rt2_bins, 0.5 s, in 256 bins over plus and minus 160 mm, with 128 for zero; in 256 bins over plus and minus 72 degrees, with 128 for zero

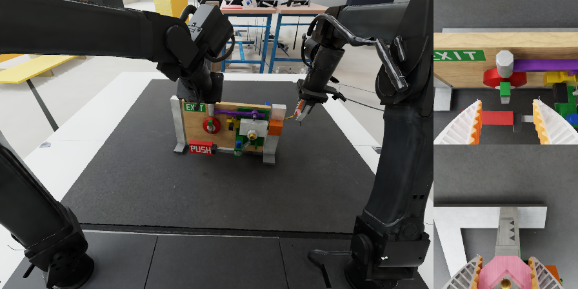R 391 -243 177, 2 15 -99, -99 15 0, 30. L 351 34 247, 69 -12 -71, -16 -99 0, 31. Camera -123 -2 487, 76 2 -65, 2 -100 0

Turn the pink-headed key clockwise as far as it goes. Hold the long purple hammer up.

0 128 129 127 128 129 128 215 128 128 128 128 128 128 164
